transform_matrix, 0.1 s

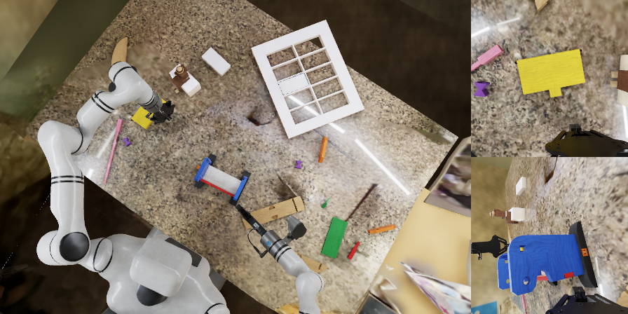R 260 -93 58, 24 83 -51, -13 -49 -86, 3. L 411 266 71, 0 -13 -99, 96 -28 4, 3. Camera 292 -54 1163, 10 5 -99, 48 -88 1
right matrix: 0.961 -0.132 0.243 0.260 -0.276 -0.489 0.828 -0.093 0.010 -0.862 -0.506 0.058; gripper: 0.003
left matrix: 0.285 0.958 -0.001 0.411 0.951 -0.283 -0.127 0.266 -0.122 0.035 -0.992 0.071; gripper: 0.003

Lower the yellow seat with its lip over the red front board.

right matrix: 0.962 -0.133 0.239 0.260 -0.273 -0.487 0.830 -0.092 0.006 -0.863 -0.505 0.058; gripper: 0.004
left matrix: 0.237 0.972 0.004 0.409 0.966 -0.235 -0.110 0.285 -0.106 0.029 -0.994 0.068; gripper: 0.004
